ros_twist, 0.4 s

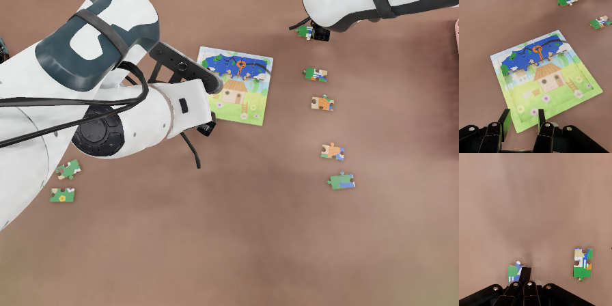R 543 -192 28, 0 -2 -100, -99 13 0, 0. L 380 40 38, 49 -27 -83, -55 -83 -6, 39. Camera -4 -24 866, 33 0 -94, 3 -100 1

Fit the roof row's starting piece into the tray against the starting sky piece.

right_twist: {linear: {x: -0.001, y: -0.001, z: -0.001}, angular: {x: 0.00, y: 0.00, z: 0.01}}
right_gripper: {position: 0.000}
left_twist: {linear: {x: -0.001, y: 0.001, z: -0.002}, angular: {x: 0.00, y: 0.01, z: 0.00}}
left_gripper: {position: 0.039}
